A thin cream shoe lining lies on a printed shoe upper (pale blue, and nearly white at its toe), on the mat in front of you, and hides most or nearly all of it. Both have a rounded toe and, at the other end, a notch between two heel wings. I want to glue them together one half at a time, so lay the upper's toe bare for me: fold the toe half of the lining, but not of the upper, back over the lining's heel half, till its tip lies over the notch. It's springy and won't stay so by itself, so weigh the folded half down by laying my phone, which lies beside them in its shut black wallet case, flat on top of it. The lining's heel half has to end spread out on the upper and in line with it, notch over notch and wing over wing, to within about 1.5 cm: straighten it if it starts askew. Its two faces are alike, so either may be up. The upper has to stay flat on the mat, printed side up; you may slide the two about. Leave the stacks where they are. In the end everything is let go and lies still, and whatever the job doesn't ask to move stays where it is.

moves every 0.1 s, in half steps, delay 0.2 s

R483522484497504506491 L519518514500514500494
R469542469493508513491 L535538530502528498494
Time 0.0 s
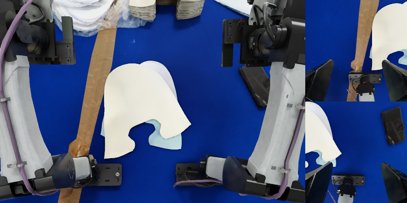C573 R558640322502587549600496503087 L442643322498588547600502500087

R467540467495508514495 L539538530502530498500
R459530466500510516491 L546534539506536497493
R453532467504512519491 L550532545512540497493
R457528472502510516494 L544530541510538497500
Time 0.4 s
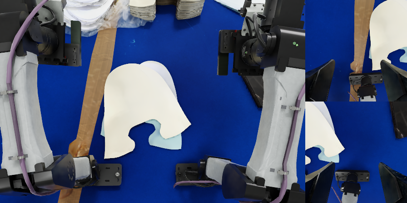C573 R555648318500591542600500500077 L446650324503590544600501492081

R455532471502512520491 L548534543508540497493
R450538473502512522491 L550536547510544497494
R454534473500510520495 L546536541508540497500
R451534471500510522491 L548546543506542497493
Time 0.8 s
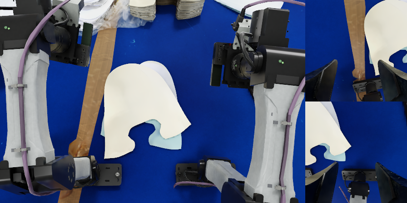C573 R550655312497592540600506495064 L452656329512589545597500475071

R448538473502512524491 L550548547509544495493
R452536473500512522494 L546540541507540495500
R450536473500512524490 L548548541507542495494
R448540473500512524491 L552550541509546495494
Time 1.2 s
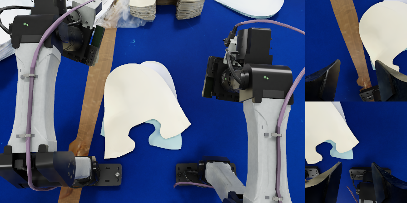C573 R544664306492593536599513489053 L458664334521588543591499458063

R454536475500510522495 L547544535507540495500
R452538473498512524491 L549550537507542495493
R450542475499514526491 L550554539507546495493
R456538475498512524495 L545548531507540495500
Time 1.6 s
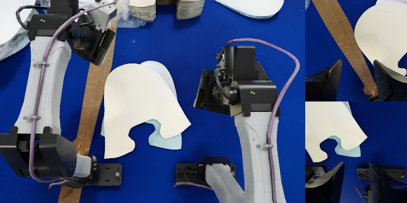C573 R539672301487593534597520483042 L463672339529587539582498443056

R454540475498512524491 L547554531505544494493
R450544477497512526491 L547558529507546495493
R456540477498510524494 L542550526507542495500
R456542477498512524491 L544560523505544494493
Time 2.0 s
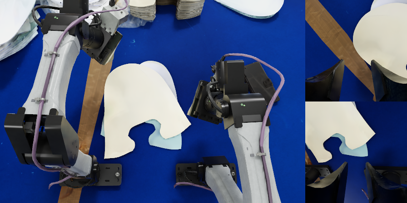C573 R534681296482593532594526477029 L468680344537586534571498430046

R454546481497512526491 L544564525505546492493
R458540482498510524495 L538556520505540492500
R459542484498512524491 L537562514503542492494
R461540490500512524491 L535560510503542492494
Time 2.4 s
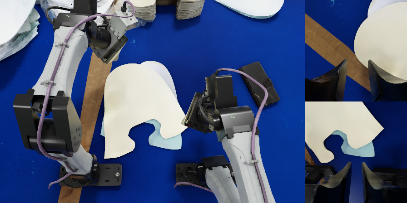C573 R529690291476593529590532471018 L472690348543586528557498418037

R463542488498510524495 L535558510503542492500
R471524493500506520500 L530544503503532492500
R474516501502506518492 L526536499503528492493
R476514502502504518492 L522530496503526492493
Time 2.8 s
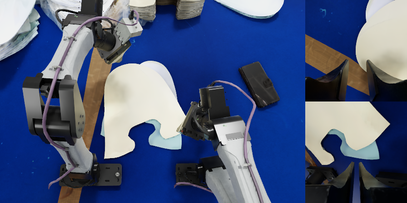C573 R526699288471592527586537464008 L475699351548585521543498410032

R478518498500504518500 L520534496501526494500
R480516496498502516500 L519538494497524494500
R482510498501502514500 L517534490497520494500
R484508500501502514500 L517528490497518494500
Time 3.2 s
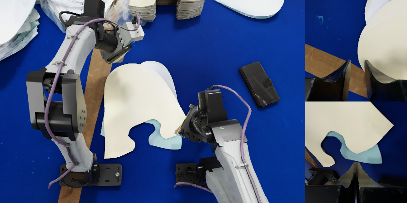C573 R524704287468591528583541462000 L476703352551584519535500406025

R484510498499502514500 L517524492497518494500
R486510499499502514500 L517526492497518494500
R486508499499502512500 L517526490497516494500
R488500501501502510500 L517516492497512494500
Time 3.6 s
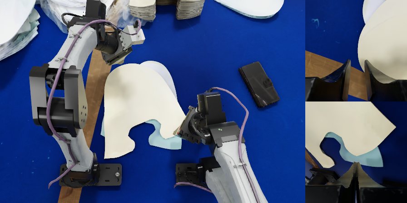C573 R523707287466590528581543461000 L476707352552584516529500404025

R488496501501502510500 L515510491497510494500
R488494499501502510500 L515510489495508493500
R490494497499500510500 L515510487495508493500
R490496495499500508500 L515508487495508493500
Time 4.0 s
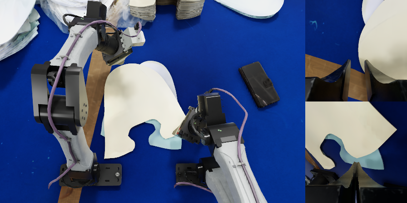C573 R523708287465589529580545461000 L476708352552584515526501403025

R490494497499500508500 L515508487495506493500
R492496497499500506500 L513508489495506493500
R494498497 L509504491496504496500
R496498498 L507502495
